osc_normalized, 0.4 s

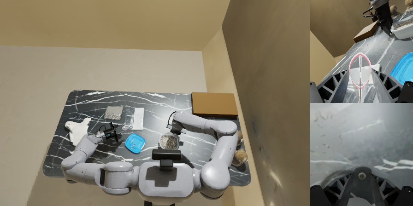R 413 -95 12, 6 -2 -100, -31 -95 0, 23. L 411 268 92, 52 -84 -17, -77 -37 -51, 33. Camera -154 38 1305, 54 2 -84, 4 -100 0

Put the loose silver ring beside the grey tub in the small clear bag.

[0.000, 0.005, 0.003, 0.003, 0.002, -0.004, 0.50, 0.000, 0.000, 0.000, 0.000, 0.000, 0.000, 0.51]
